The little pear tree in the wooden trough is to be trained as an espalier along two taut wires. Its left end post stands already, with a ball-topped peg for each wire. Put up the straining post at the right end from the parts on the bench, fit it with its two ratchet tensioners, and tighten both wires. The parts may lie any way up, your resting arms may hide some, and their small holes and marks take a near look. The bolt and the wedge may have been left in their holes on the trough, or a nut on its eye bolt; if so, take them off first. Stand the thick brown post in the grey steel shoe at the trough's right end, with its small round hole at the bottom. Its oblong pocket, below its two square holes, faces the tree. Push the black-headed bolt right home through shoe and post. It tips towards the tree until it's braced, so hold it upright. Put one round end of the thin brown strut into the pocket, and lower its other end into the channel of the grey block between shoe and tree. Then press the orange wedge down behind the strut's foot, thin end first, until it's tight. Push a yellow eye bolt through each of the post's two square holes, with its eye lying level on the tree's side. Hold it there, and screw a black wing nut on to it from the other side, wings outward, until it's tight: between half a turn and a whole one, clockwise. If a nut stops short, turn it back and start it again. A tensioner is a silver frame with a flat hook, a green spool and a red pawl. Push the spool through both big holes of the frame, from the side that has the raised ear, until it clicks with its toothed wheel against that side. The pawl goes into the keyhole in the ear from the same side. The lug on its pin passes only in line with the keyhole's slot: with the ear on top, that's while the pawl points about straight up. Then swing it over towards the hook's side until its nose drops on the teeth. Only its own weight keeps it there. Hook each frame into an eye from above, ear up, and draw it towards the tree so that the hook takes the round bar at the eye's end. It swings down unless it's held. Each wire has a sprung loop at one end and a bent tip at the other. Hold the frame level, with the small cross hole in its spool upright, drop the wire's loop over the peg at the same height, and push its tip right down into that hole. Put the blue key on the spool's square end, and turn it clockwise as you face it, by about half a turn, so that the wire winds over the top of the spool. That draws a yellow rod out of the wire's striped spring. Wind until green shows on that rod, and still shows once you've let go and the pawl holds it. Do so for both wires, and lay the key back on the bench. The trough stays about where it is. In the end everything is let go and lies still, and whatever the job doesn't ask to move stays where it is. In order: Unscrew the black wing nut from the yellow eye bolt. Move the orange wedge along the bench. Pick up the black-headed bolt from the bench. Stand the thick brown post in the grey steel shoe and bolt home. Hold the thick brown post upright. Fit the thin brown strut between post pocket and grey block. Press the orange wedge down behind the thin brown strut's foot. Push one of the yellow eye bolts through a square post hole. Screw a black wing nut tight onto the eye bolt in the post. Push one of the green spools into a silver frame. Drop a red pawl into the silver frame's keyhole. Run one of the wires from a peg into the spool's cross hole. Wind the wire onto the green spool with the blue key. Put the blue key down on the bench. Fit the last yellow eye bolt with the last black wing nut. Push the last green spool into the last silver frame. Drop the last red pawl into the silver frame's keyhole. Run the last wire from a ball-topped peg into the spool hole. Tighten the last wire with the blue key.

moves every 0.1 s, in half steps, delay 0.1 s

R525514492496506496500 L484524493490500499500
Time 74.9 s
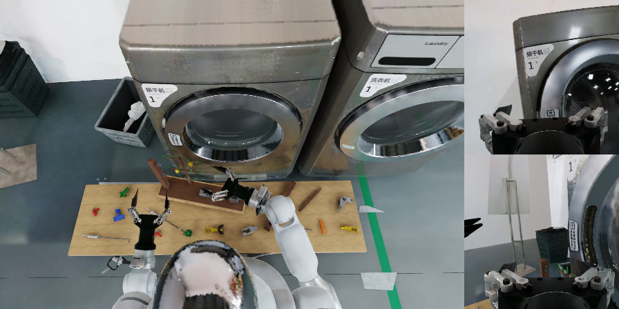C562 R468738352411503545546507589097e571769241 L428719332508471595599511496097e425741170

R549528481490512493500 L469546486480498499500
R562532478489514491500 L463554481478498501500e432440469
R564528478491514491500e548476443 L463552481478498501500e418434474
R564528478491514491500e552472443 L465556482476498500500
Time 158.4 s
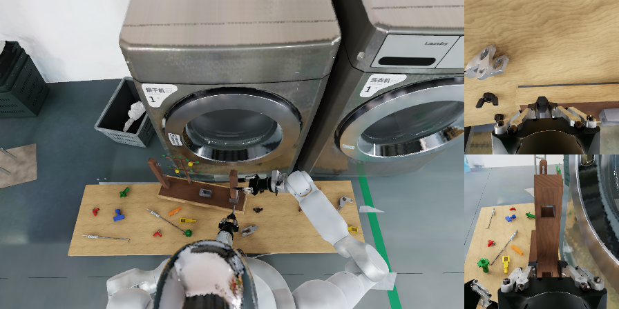C562 R495787362414548519521500598030e603743269 L493831340515571569402502520017e400763253

R498502500
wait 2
R500506498498500498490
R500510498
R500512498
R502512498
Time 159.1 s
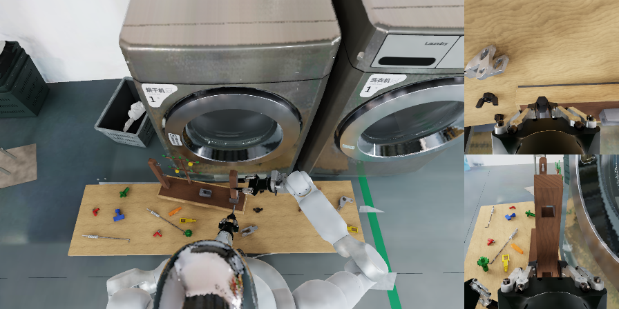C562 R495789362415549519521500598030e602743269 L493831340515571569402502520017e400763253

R502512498
R500514498
R500516498
R500514498
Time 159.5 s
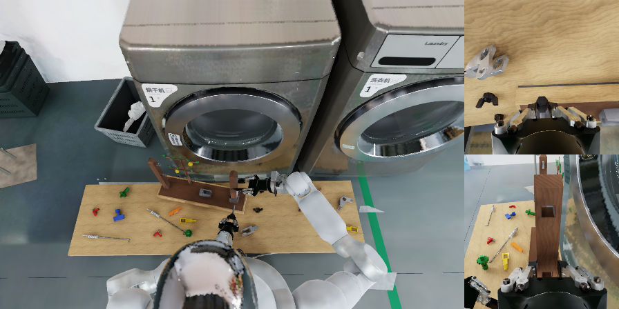C562 R495791362415549519521500598030e602744269 L493831340515571569402502520017e400763253

R500514498
R500514498
R500514498
R500514498
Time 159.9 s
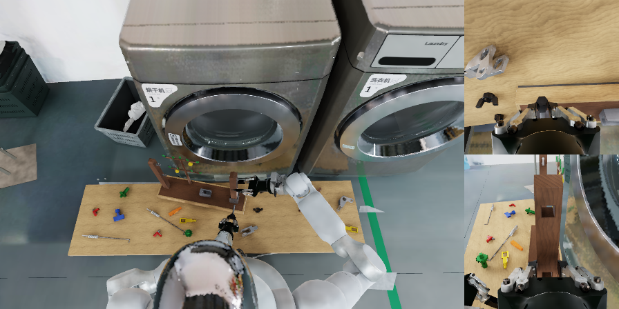C562 R495793362415549518521500598030e601744269 L493831340515571569402502520017e400763253

R500512498
R502514498
R504514496
R504514496
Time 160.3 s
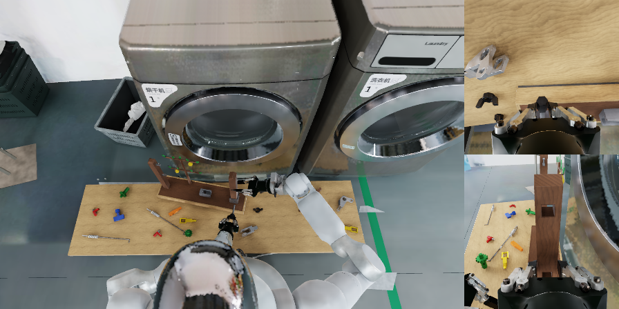C562 R494793362414548518521499598030e601745269 L493831340515571569402502520017e401763253

R504514496
R504514496
R504514496
R504514496
R504514496
R504514496
R504514496 L500500506
R504514496 L499502510
R504514496 L497502512502500498490
R504514496 L497502512
R504514496 L493502510502500500490
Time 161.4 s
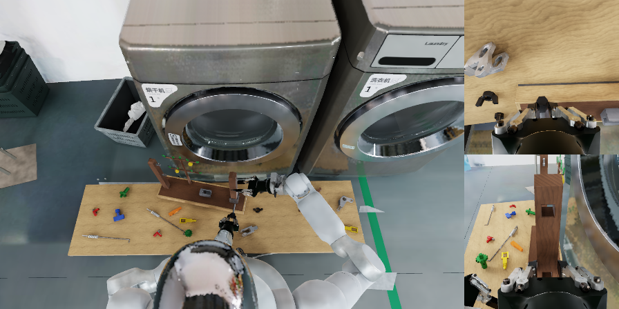C562 R494793362414548518521499598030e601745269 L493831341516570569402503520017e401763254

R504514496 L495500510
R504514496 L496500506
R504514496 L498500504
R504514496
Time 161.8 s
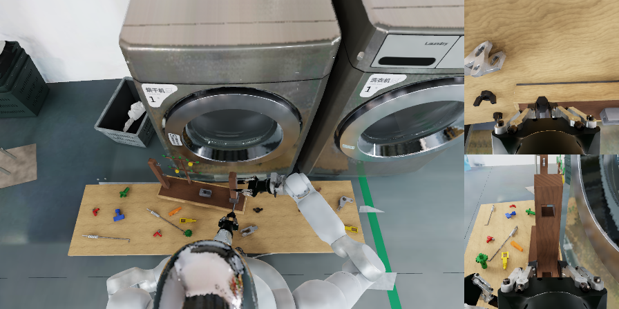C562 R494793362414548518521499598030e601745269 L493831342516570570402502520017e400763254

R504514496
R504514496
R504514496
R504514496
R504514496
R504514496 L498500504
R504514496 L498500506502502500490
R504514496 L500500506
R504514496 L502502504
R504514496 L504502504
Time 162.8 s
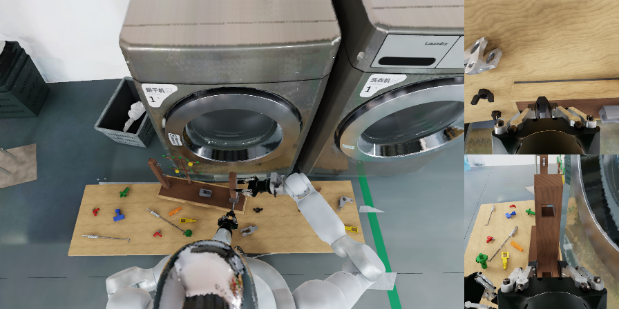C562 R494793362414548518521499598030e601745269 L492831344517569570402502521017e400763255

R504514496 L504500506
R504514496 L503498508
R504514496 L503498510
R504514496 L503498512
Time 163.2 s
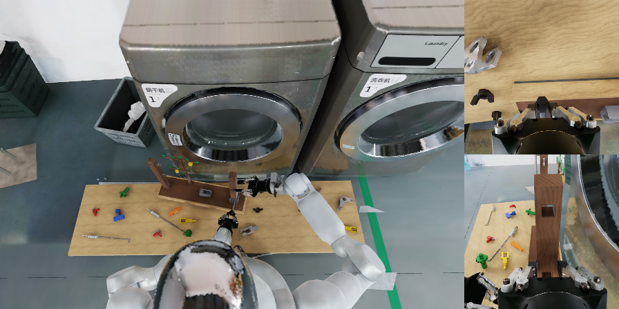C562 R494793362414548518521499598030e601745269 L493832345517569570402502521017e401763255

R504514496 L503498514
R504514496 L503498516
R504514496 L503498516
R504514496 L503496518
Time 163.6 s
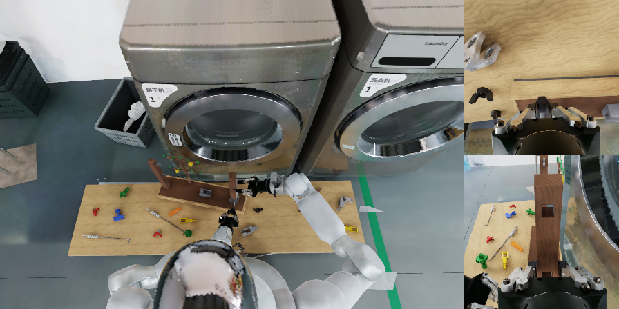C562 R494793362414548518521499598030e601745269 L493832347517570570402502521017e401763256

R504514496 L500500500
R504514496 L500500500
R504514496
R504514496
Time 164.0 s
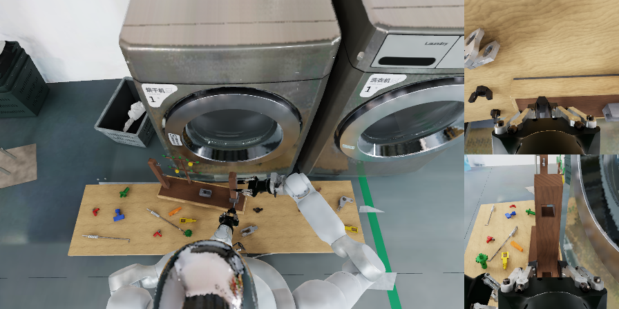C562 R494793362414548518521499598030e601745269 L494832347517569570402502521017e402763257

R504514496
R504514496 L502498502
R504514496 L502496504
R504514496 L502494506502500502490
R504514496 L504492506502500504490
R504514496 L502490506502500500490
R504514496 L499490508500500494490
R504514496 L497492508501500490490
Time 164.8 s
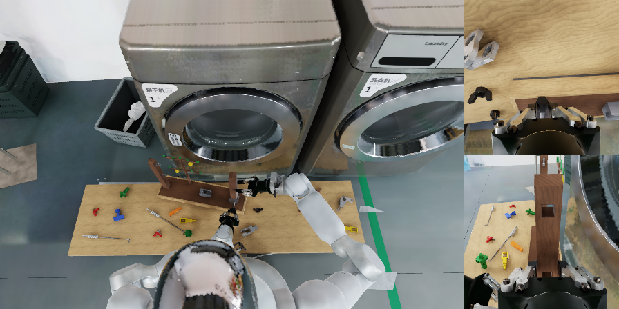C562 R494793362414548518521499598030e601745269 L494832347516570570402501521017e402763257

R504514496 L495494508501500492490
R504514496 L497496508502498498490
R504514496 L500498506502498504490
R504514496 L504496506503498508490
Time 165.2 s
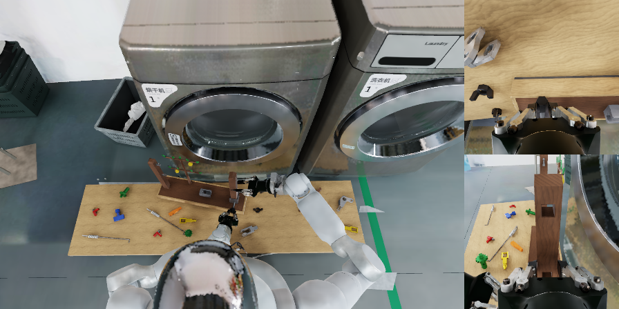C562 R494793362414548518521499598030e601745269 L494832347518569570402504521017e401763257

R504514496 L506496504503500510490
R504514496 L504494504502500502490
R504514496 L500494506500500494490
R504514496 L502494506
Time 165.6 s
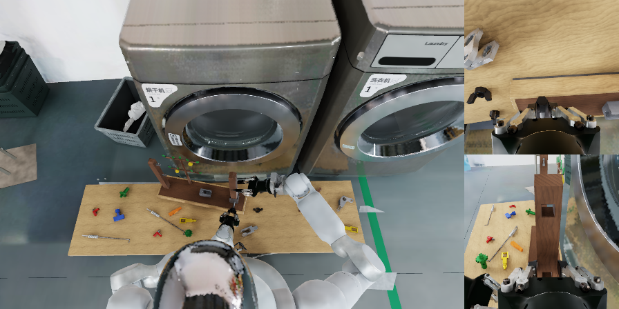C562 R494793362414548518521499598030e601745269 L494832348516569570402500521017e403763257

R504514496 L502494506
R504514496 L500494506
R504514496 L500494506
R504514496 L502494506
R504514496 L502494504
R504514496 L500494504
R504514496 L500494506
R504514496 L502494504
R504514496 L501494508
R504514496 L501494510
R504514496 L501494512
R504514496 L503494514
R504514496 L503494516
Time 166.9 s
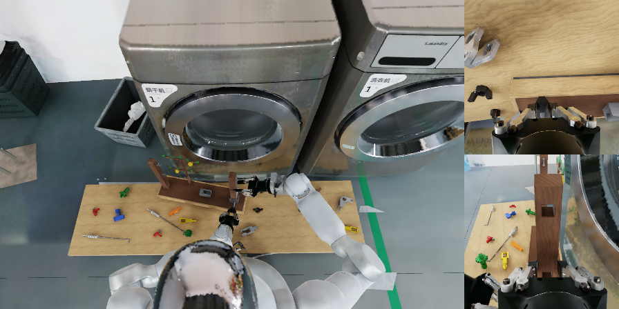C562 R494793362414548518521499598030e601745269 L494832348517569570402502521017e402763257

R504514496 L501490518
R504514496 L499486518
R504514496 L499484520
R504514496 L499486520
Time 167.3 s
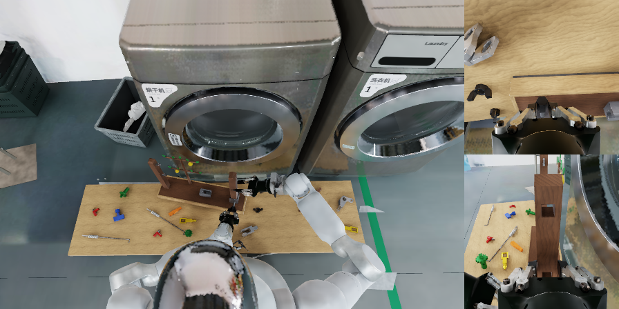C562 R494793362414548518521499598030e601745269 L494832349517570569402502522017e402763258

R504514496 L499486522
R504514496 L498486524
R504514496 L498484526504496500490
R504514496 L500500500500500500490
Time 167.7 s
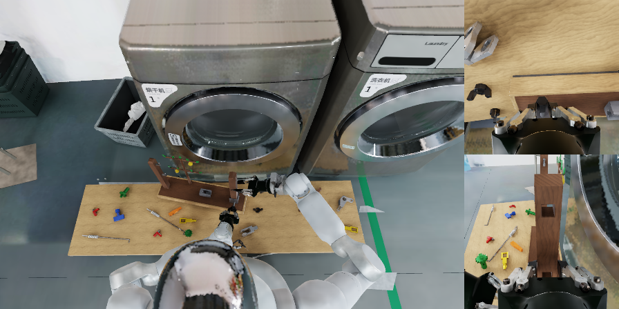C562 R494793362414548519521499598030e601745269 L494831350517570569402502521017e402763259

R504514496 L500500500
R504514496
R504514496
R504514496
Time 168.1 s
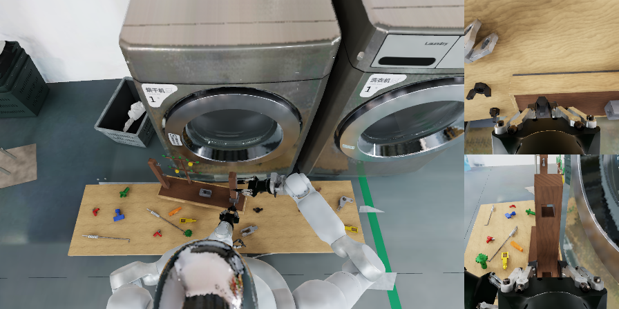C562 R494793362414548518521499598030e601745269 L494831350517570569402502522017e403763259

R504514496
R504514496
R504514496 L502498500502500502490
R504514496 L504496500502498504490
R504514496 L502496502500498500490
R506514496 L498496502498500494490
R506514496 L498498502499500492490
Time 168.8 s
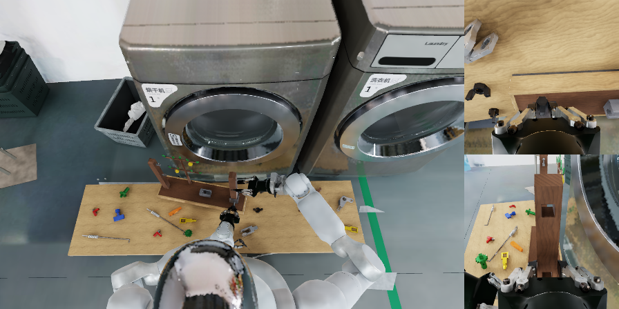C562 R494793362414548518521499598030e601745269 L494831350517571569402503521017e403763259

R504514496 L496500504501500492490
R504514496 L498502502500500498490
R506514496 L500502502502498504490
R506514496 L502502502501498510490
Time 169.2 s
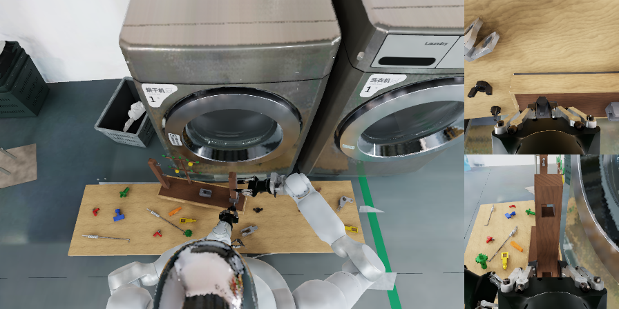C562 R494793362414548518521499598030e601745269 L494831350518570569402504521017e402763258

R504514496 L504502500501500512490
R504514496 L502500500502500504490
R504514496 L500500500500500494490
R504514496 L500500500498500494490
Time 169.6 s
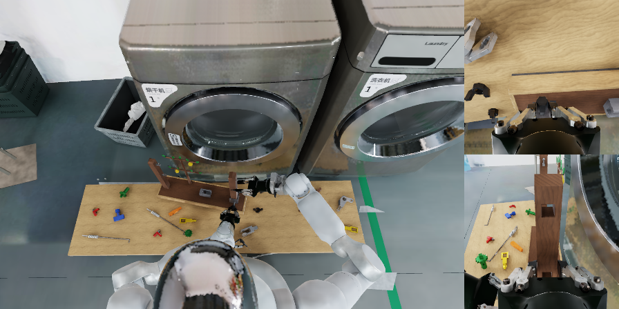C562 R494793362414548518521499598030e601745269 L494831350516570570402501521017e404763259

R504514496
R504514496
R506514496
R506514496
R504514496
R504514496
R506514496
R506514496 L500500502
R504514496 L500500504
R504514496 L502500506
R504514496 L501498510
R504514496 L499496510
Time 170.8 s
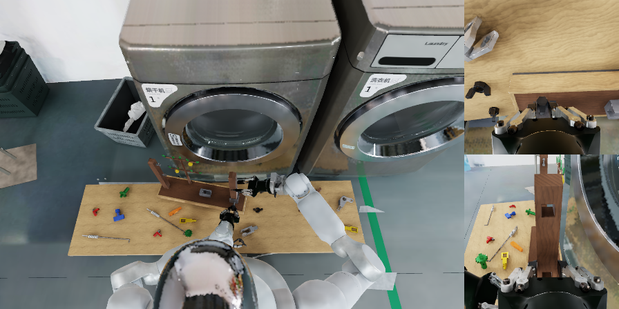C562 R494793362414548518521499598030e601745269 L494831351516571569402502521017e403763259

R506514496 L499496512
R506514496 L499496514
R504514496 L500500500
R504514496
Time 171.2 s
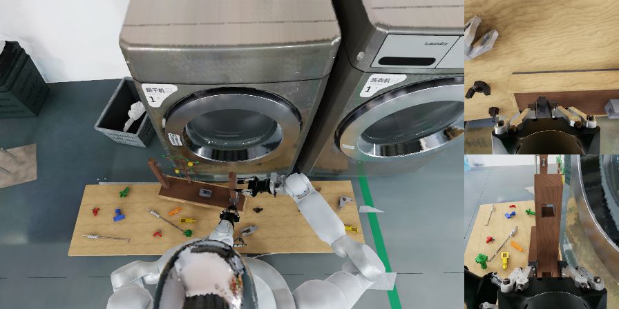C562 R494793362414548519521499598030e601745269 L494831351516571569402502521017e404763259

R506514496
R506514496
R504514496
R504514496
R506514496 L500502500498500500490
R506514496 L504502500500500502490
R504514496 L506502498500500506490
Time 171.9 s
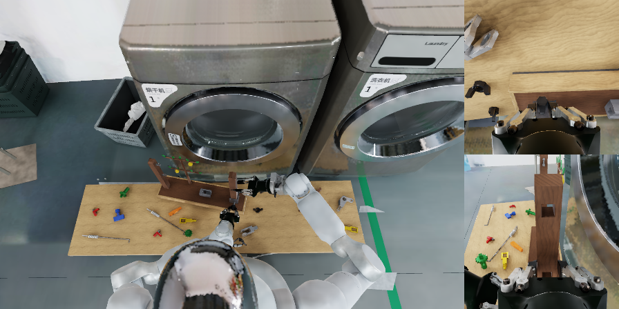C562 R494793362414548518521499598030e601745269 L494831351516571569402502521017e404763259

R504514496 L502500498498502500490
R506514496 L500500500498502494490
R506514496 L500502500499502492490
R504514496 L498504500497500492490
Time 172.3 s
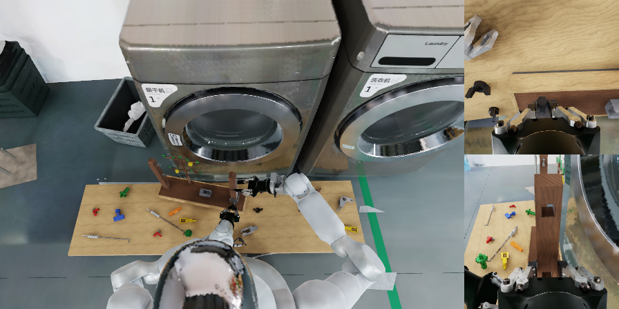C562 R494793362414548519521499598030e601745269 L494831351518571569402504521017e403763259

R504514496 L500504500498500498490
R506514496 L500506498500500504490
R506514496 L504506498501500508490
R504514496 L506504496501500512490
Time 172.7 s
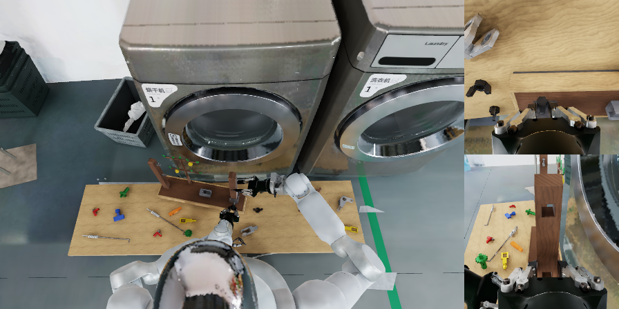C562 R494793362414548519521499598030e601745269 L494831351516570569402503521017e403763259

R504514496 L504504496500502504490
R506514496 L502504496496502494490
R506514496 L502502496496502494490
R504514496 L502502496
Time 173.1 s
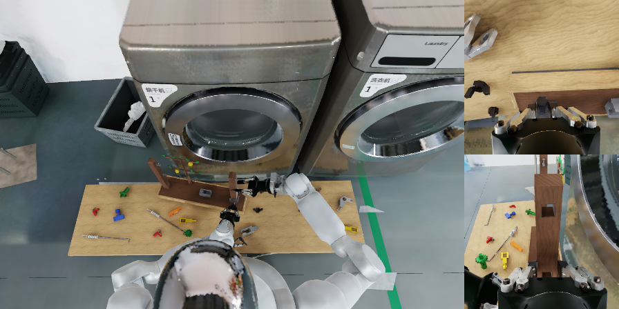C562 R494793362414548519521499598030e601745269 L494831351516571569402502521017e404763260

R504514496 L502504496
R506514496 L502504496
R506514496 L502502496
R504514496 L502502496
R504514496 L502502496
R506514496 L502502496
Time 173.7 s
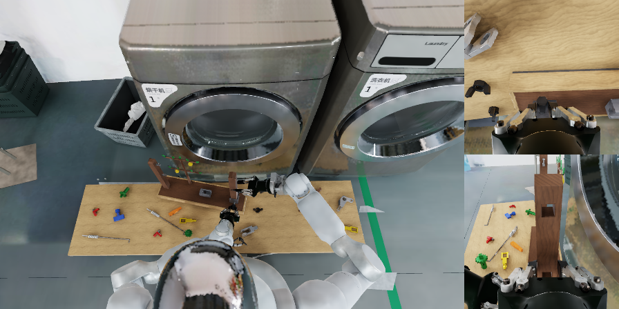C562 R494793362414548519521499598030e601745269 L494831351517571568402503521017e404763260

R506514496 L502502496
R504514496 L500502496
R504514496 L500502496
R506514496
R506514496 L502502500
R504514496 L502502504
R504514496 L502502506
R506514496 L500500500
R506514496
R504514496
R504514496
R506514496 L500498506
R506514496 L497496510
R504514496 L497494514502498500490
R504514496 L495492520
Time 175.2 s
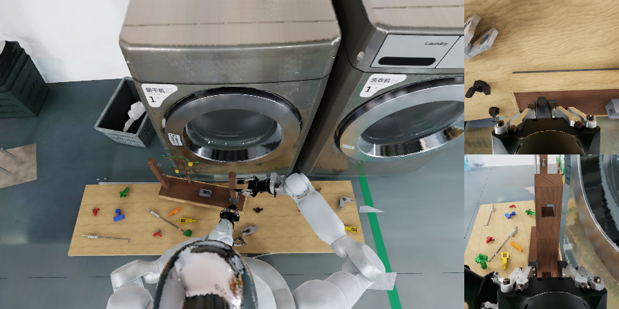C562 R494793362414548519521499598030e601745269 L494831352517571568402503521017e404763260

R506514496 L494490524
R506514496 L494488528506498500490
R504514496 L492488526506498500490
R504514496 L492488524
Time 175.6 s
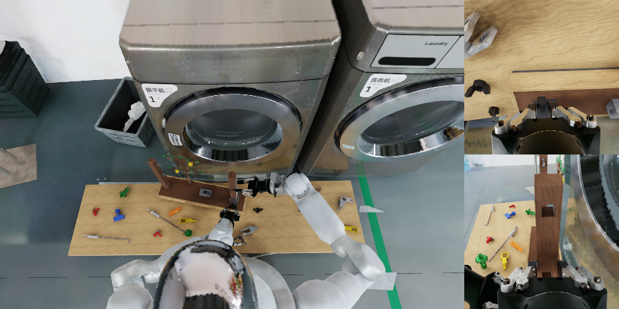C562 R494793362414548519521499598030e601745269 L495831352517571568402503522017e404763260

R506514496 L493488520
R506514496 L493488520
R504514496 L493488520
R504514496 L493488520
R506514496 L493488520
R506514496 L493488518
R504514496 L493488522
R504514496 L492488524
R506514496 L494488526
R506514496 L492486528506494500490
R504514496 L490480529510492499490
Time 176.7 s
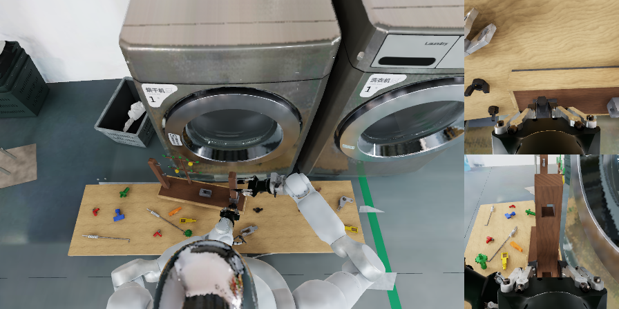C562 R494793362414548519521499598030e601745269 L495831354517571568402503521017e404763261

R504514496 L490480527508494501490
R506514496 L492486528506498500490
R506514496 L494490530504500500490
R504514496 L494490530
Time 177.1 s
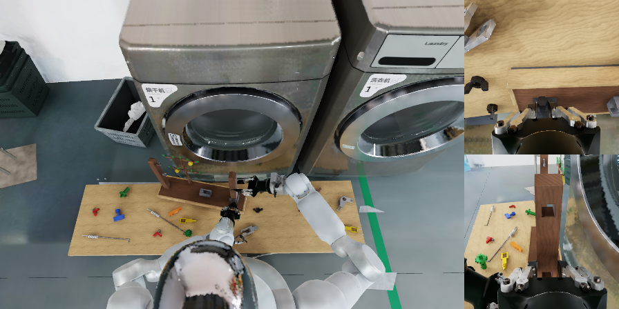C562 R494793362414548519521499598030e601745269 L495831355517570569402503521017e405763261

R504514496 L492486528
R506514496 L500500500500500500490
R506514496
R504514496
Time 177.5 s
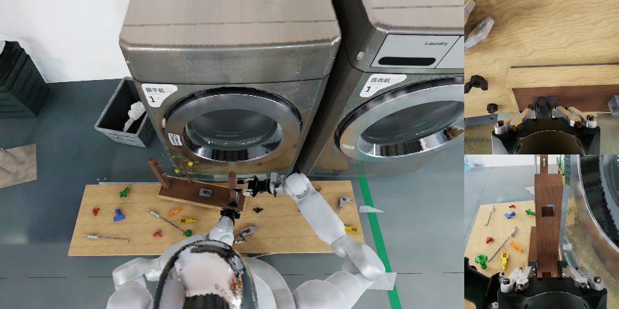C562 R494793362414548519521499598030e601745269 L495831355517570569402503521017e405763262

R504514496
R506514496 L498498506
R506514496 L497496508
R504514496 L497494510
R504514496 L497494514
R506514496 L495492516502498500490
R506514496 L495490518
R504514496 L495490518
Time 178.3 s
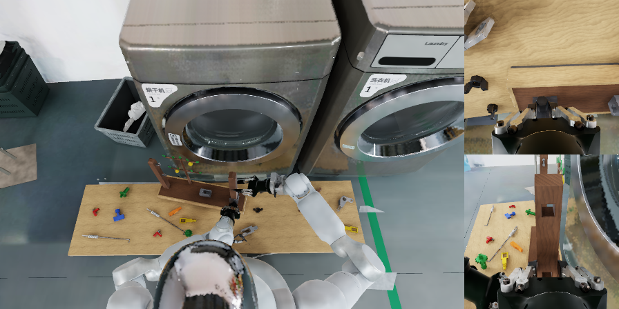C562 R494793362414548519521499598030e601745269 L495831355517571569402503521017e405763262

R504514496 L495492518
R506514496 L495492518
R506514496 L495490518
R504514496 L495490518
R504514496 L495492518
R506514496 L495492518
R506514496 L495490518
R504514496 L497490518
R504514496 L497490518
R506514496 L497490518
R506514496 L497490516
R504514496 L497490516
R504514496 L499490516
R506514496 L499490518
R506514496 L497490516
R504514496 L497490516
R504514496 L499490516
R506514496 L499490516
R506514496 L497490516
R504514496 L497490516
R504514496 L499490516
R506514496 L497490518
R506514496 L497492518
R504514496 L497492518
R504514496 L497490518
R506514496 L497492518
R506514496 L497492518
R504514496 L497492518
R504514496 L497492518
R506514496 L497492518
R506514496 L497492518
R504514496 L497492518
R504514496 L497492518
R506514496 L497492518
R506514496 L497492518
R504514496 L497494512
R504514496 L497498508
R506514496 L498502502500500500490
R506514496 L498504498
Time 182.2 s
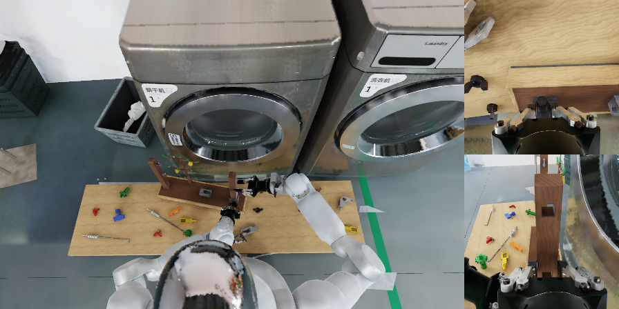C562 R494793362414548519521499598030e601745269 L495831355517570569402503521017e405763262

R504514496 L498504500500500500514
R504514496 L500504500500500500513
R506514496 L498502500500500502511
R506514496 L494502502
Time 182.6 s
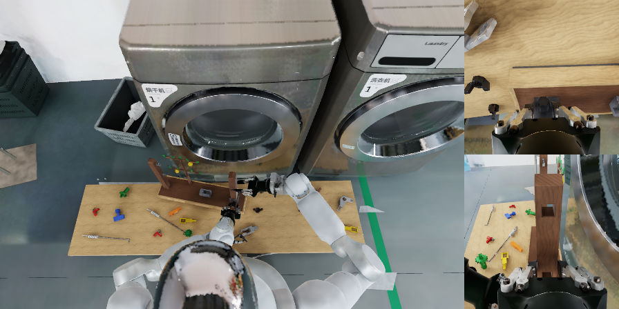C562 R494793362414548519521499598030e601745269 L496832355517570569402503521027e405763261

R504514496 L496502502
R504514496 L496502502
R506514496 L496502502
R506514496 L496502502
R504514496 L496502502
R506514496 L496502502
R506514496 L498502502
R504514496
R504514496
R506514496
R506514496
R504514496 L493482483500500498500
R504514496 L490464467
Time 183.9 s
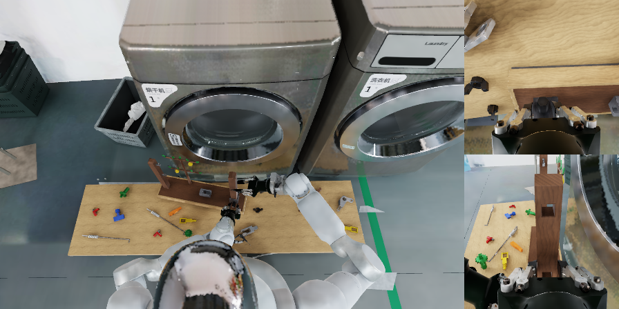C562 R494793362414548519521499598030e601745269 L495830355517570569402503521029e403762261

R506514496 L497448452499506492500
R506514496 L505436448497512486500
R506514496 L503418454495516482506
R504514496 L509404455495520478506
